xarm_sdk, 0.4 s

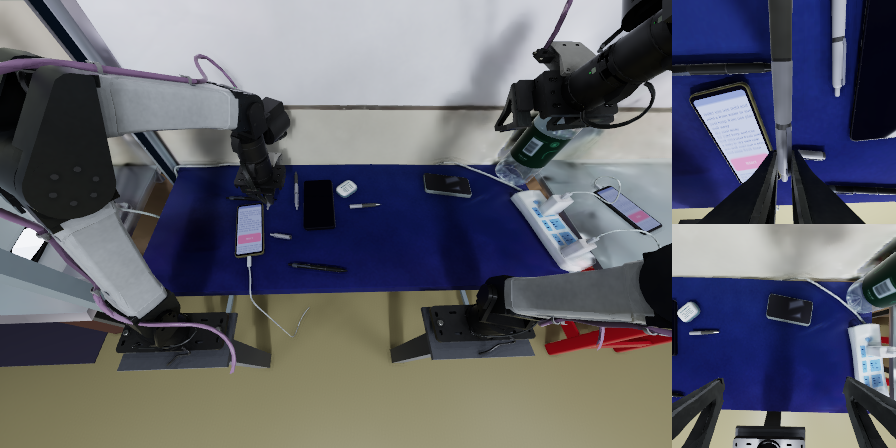R 274 -350 302, 44 2 -90, 3 -100 -1, 90. L 294 149 80, -2 0 -100, -8 -100 0, 10. Camera -87 -1 563, 53 -3 -85, -3 -100 1
right.set_servo_cartesian([274.4, -349.9, 302.5, -179.3, -26.4, 1.2])
right.set_gripper_position(850)
left.set_servo_cartesian([293.8, 148.9, 80.0, -179.9, 1.0, -4.5])
left.set_gripper_position(94)

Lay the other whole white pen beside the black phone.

right.set_servo_cartesian([274.3, -349.8, 302.6, -179.3, -26.5, 1.2])
left.set_servo_cartesian([301.7, 113.5, 66.2, -179.7, 0.8, 4.6])
left.set_gripper_position(0)
